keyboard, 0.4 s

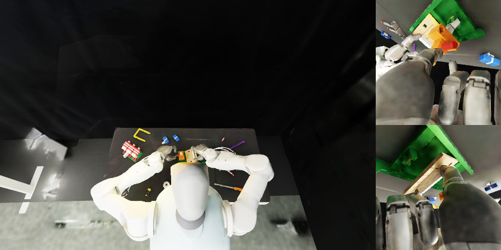R 69 1299 563, -29 95 6, 18 12 -98, 53, tips -43 -64 205, -39 -128 205, -18 -76 102, 2 -77 94, 20 -85 82. L -72 1241 545, 49 87 9, -19 0 98, 21, tips -44 85 194, -43 113 194, -20 77 100, 0 79 94, 18 86 83. Camera 1366, 1 84 54, 100 -1 0

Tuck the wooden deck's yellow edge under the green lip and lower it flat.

R> d2 f7 w1 k4 e2 l1 x45 L> z2
